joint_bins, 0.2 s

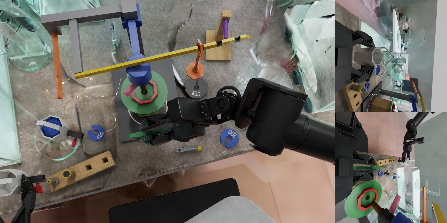R joints -31 -43 46 -131 -28 52 39, 341 47 167, 6 79 -61, 100 -6 2, 14. L joints 61 48 6 -108 40 -40 8, 315 403 123, 99 -8 -14, -8 -100 0, 64. Camera 200 16 977, 22 -5 -97, -23 -97 0

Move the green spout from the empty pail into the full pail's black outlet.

128 128 128 128 128 128 128 0 102 114 120 171 138 118 92 64
